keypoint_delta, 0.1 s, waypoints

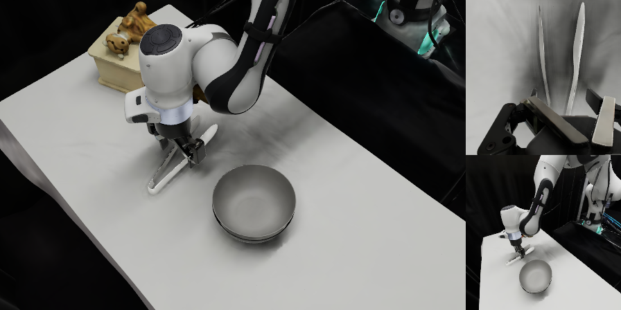R -126 817 531, 0 100 -1, 81 0 -58, 78. Camera 842, 0 84 55, 100 0 0

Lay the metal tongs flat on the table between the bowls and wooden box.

R501485499504499501496500505
